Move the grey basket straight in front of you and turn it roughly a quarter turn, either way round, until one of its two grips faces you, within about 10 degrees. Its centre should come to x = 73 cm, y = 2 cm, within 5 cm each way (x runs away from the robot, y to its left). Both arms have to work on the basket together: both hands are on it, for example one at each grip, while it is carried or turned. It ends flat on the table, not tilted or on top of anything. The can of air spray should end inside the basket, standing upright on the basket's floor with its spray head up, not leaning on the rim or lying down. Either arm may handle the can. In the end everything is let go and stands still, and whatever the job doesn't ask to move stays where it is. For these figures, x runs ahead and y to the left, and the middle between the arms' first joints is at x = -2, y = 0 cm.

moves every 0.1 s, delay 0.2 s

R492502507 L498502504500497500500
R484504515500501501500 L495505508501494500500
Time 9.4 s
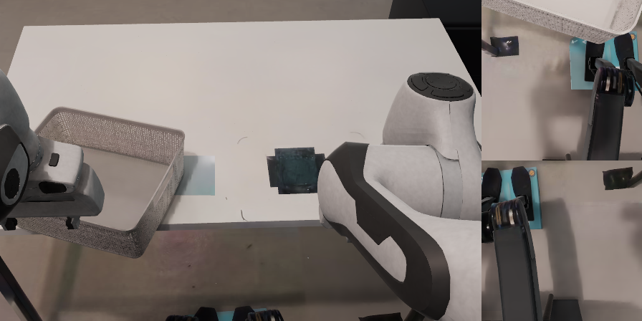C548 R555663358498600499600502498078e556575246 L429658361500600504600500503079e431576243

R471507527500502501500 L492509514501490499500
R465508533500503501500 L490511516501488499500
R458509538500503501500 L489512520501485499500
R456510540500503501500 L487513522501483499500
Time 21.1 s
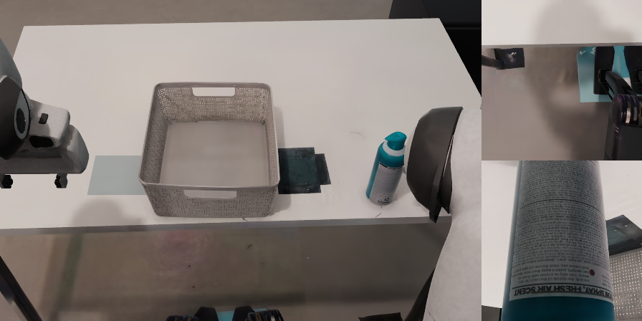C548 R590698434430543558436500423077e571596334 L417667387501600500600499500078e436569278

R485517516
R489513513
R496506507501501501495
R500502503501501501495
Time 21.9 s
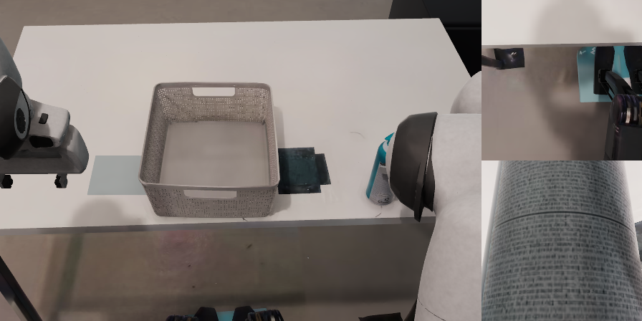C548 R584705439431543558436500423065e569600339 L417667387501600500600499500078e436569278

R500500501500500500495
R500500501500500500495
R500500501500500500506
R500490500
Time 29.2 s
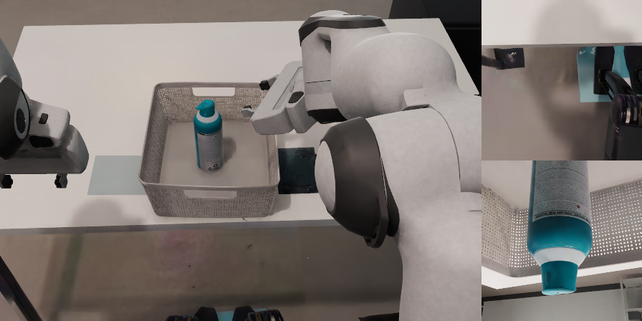C548 R508674451418543538458500409076e548591331 L417667387501600500600499500078e436569278

hold
hold
hold
hold
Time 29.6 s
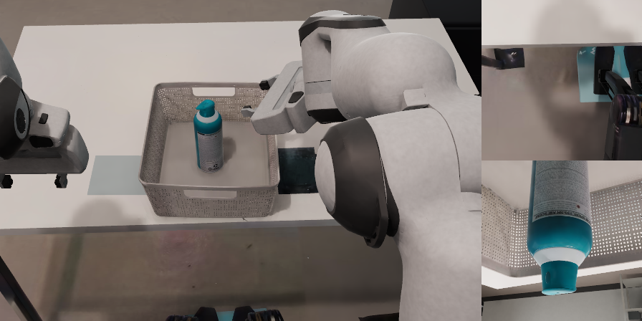C548 R508674451418543538458500409076e548591331 L417667387501600500600499500078e436569278

done
